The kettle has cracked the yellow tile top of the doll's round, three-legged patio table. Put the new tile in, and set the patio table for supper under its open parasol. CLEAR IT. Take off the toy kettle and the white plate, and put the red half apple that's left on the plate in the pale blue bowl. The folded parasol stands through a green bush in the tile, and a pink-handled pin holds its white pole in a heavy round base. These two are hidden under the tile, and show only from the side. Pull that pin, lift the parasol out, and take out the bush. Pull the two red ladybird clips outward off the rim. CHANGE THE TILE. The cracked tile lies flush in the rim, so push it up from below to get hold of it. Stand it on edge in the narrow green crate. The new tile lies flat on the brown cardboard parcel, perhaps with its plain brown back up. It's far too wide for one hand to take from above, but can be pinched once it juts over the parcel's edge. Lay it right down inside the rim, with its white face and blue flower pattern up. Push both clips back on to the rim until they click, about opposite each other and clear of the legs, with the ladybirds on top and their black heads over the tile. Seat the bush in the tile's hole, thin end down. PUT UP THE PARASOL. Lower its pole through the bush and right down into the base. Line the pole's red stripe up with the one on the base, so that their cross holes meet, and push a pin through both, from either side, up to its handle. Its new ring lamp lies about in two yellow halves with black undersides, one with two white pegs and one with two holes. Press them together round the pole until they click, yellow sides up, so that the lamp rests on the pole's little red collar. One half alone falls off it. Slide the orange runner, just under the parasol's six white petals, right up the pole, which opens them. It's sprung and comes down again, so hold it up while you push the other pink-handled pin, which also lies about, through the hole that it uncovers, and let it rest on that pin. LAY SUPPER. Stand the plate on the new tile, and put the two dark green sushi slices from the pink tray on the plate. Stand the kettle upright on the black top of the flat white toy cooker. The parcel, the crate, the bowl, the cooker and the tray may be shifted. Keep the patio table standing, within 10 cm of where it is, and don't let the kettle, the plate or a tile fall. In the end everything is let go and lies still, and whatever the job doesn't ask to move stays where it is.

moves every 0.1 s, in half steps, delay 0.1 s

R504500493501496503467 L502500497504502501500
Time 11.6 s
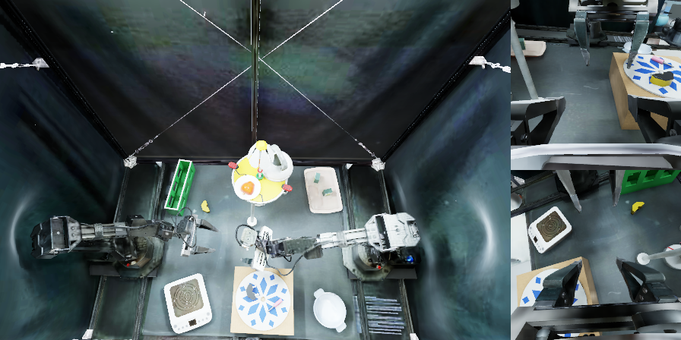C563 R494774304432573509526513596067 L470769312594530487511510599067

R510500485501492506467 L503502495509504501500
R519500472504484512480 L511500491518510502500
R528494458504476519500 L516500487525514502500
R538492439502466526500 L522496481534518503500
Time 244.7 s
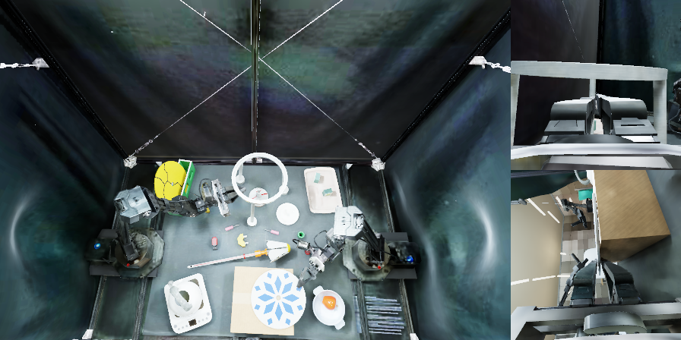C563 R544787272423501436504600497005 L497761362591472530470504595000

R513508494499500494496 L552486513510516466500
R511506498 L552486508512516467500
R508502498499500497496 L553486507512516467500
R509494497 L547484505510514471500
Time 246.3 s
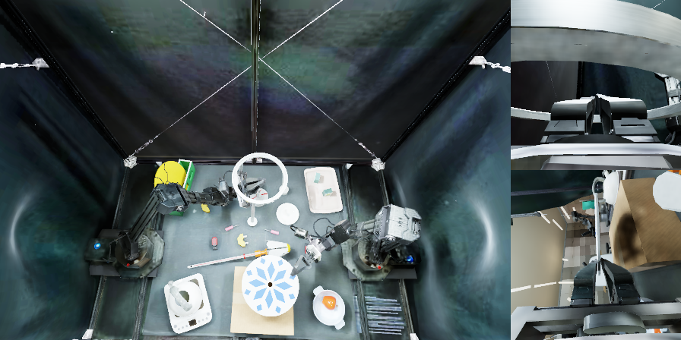C563 R535768282418501443503600497005 L515751366574433511486501599000

R478458558498516499497 L506484487
R478460558498514499497 L506484487
R480458559500516500497 L506486487
R481456562501518498497 L505486489
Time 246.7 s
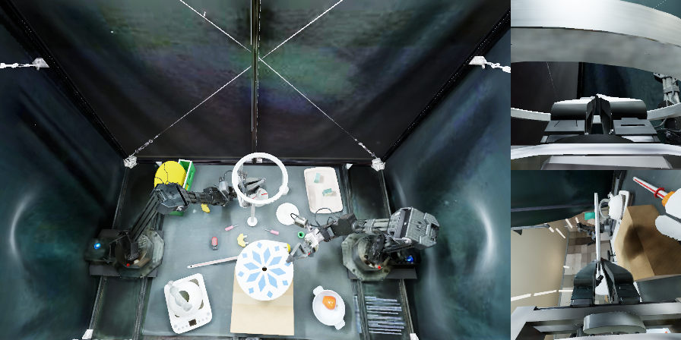C563 R531761293413501451503600497005 L515751366574433511486501599000

R481460557501516498497 L505486489
R483460561502518497497 L505484489
R483458565501518496497 L506486487
R485458562501518498497 L505486489
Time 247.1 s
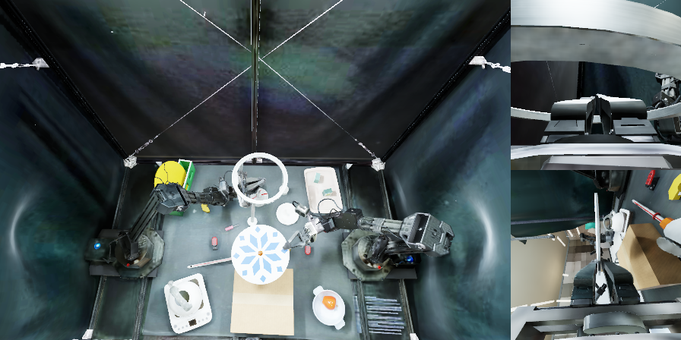C563 R528753303408503461504600499005 L515751366574433511486501599000

R486460565502520497497 L503488488
R487460570501522496497 L503490488
R489464567501522496497 L504494491
R491466571499524494497 L505494489
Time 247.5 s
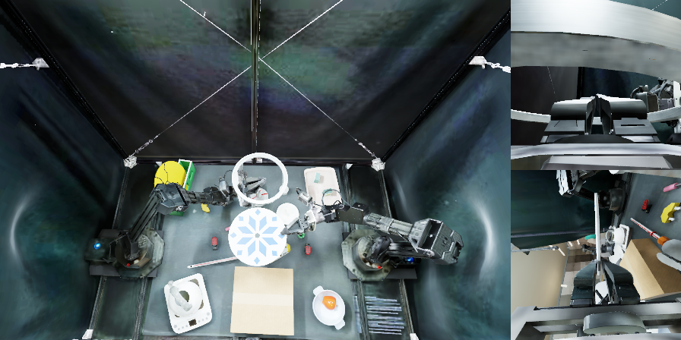C563 R526745314404506473506600500005 L515750366574433511486501599000

R492466574500526493497 L502492489
R494470570500524493497 L503494488
R496474574500526493497 L502494489
R497474580498530492497 L502496489
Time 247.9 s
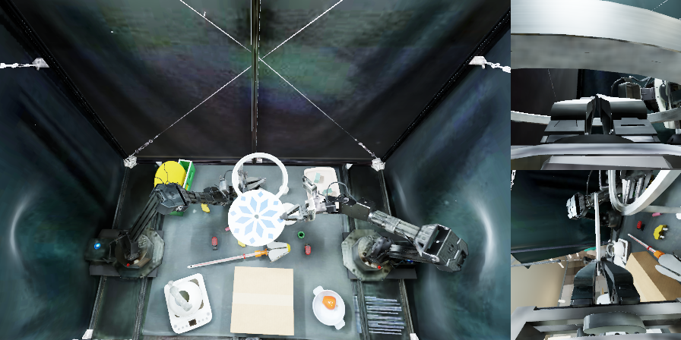C563 R525739326401510488510599499005 L515750366573433511486501599000

R498478575498528492497 L502494489
R500480577498528492497 L502496489
R502482580498530492497 L504496491
R502486576498528492497 L502498489
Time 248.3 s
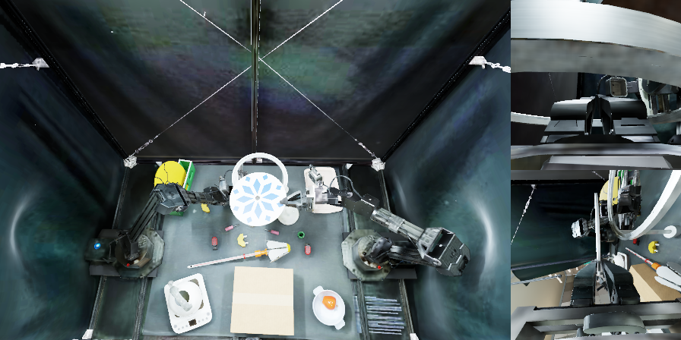C563 R526735339401515505515599497005 L515749366573433511486501599000

R502494580498530492497 L502500489
R503500579498528492497 L502498489
R502504566496524492497 L502498489
R500516558496520492497 L502498489
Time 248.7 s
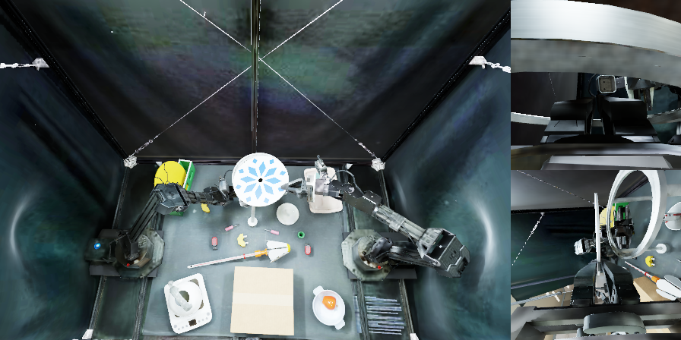C563 R527732352405519523518598494005 L515749366573433511486501599000

R500522548497516493497 L504498491
R498520535498512496497 L502498489
R497526522497506498497 L502498489
R496532509 L503496492
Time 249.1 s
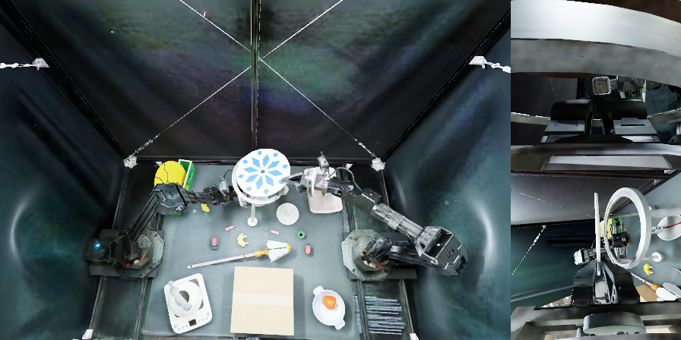C563 R528733358408522531520598492005 L515749366573433511486501599000

R497538508 L504498491
R498540503495500497497 L502498489
R498540503493500496497 L502498489
R498540503493500496497 L504498491
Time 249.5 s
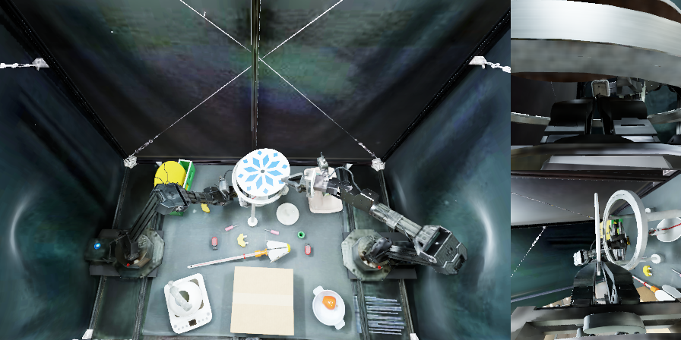C563 R528736359408521532520598492005 L515749366573433511486501599000

R498538503 L502498489
R497538501 L502498489
R497534501 L502498489
R497528501 L503496492
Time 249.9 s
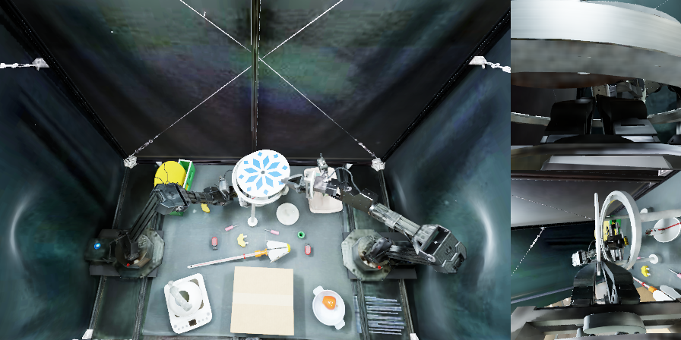C563 R528738359408522532520598491005 L515749366573433511486501599000

R496526499 L504498491
R497524501 L502498489
R499524502 L502498489
R496524502 L504496491
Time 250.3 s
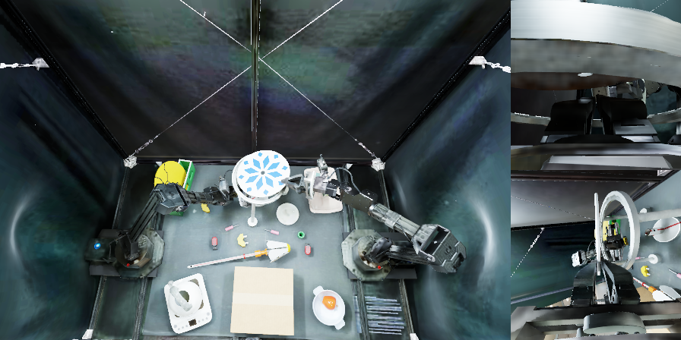C563 R528739359408522533520598491005 L515749366573433511486501599000

R497524501 L502498489
R496524499 L502498489
R498522503 L503498492
R498522503 L502498489
R497524501 L502498489
R497524501 L504496491
R497520501 L503498492
R497524501 L504496491
R497522501 L503496492
R497522501 L504498491
R497522501 L502498489
R498522503 L504498491
R497522501 L504500491
R497522501 L503498492
R497522501 L502498489
R497522501 L503498492
R497522501 L503496492
R498522503 L502498489
R498522503 L503498492
R497522501 L502498489
R497522501 L502500489
R496522502 L503498492
R497522501 L501502496
R497522501 L501500498
R497522501 L499504504
R497522501 L499506509
R496522499 L497508512
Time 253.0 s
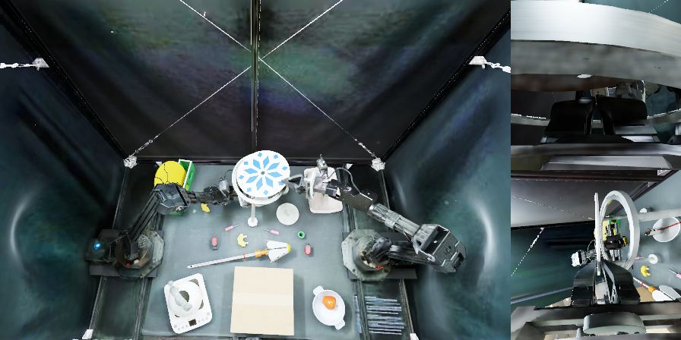C563 R528739359408522532520598491005 L515749366573432510487500599000

R497522501 L496510514
R497522501 L496516514
R498522503 L496514517
R498522503 L496514514
